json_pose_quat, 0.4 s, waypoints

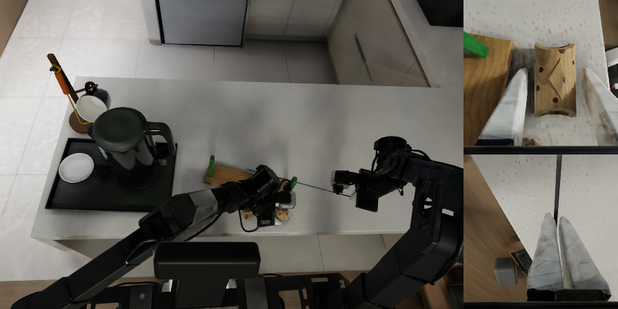R 288 -428 110, 13 -3 -99, 96 -26 14, 3. L 264 -227 17, -5 -69 -72, -100 8 0, 46. Camera -5 -3 871, 48 -9 -87, -2 -100 9
{"right": {"position": [0.288, -0.428, 0.110], "rotation": [0.053, 0.793, 0.606, 0.043], "gripper": 0.003}, "left": {"position": [0.264, -0.227, 0.017], "rotation": [0.274, 0.630, -0.681, 0.255], "gripper": 0.046}}

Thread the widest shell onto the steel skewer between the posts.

{"right": {"gripper": 0.000}, "left": {"position": [0.264, -0.227, 0.016], "rotation": [0.273, 0.632, -0.680, 0.253], "gripper": 0.037}}
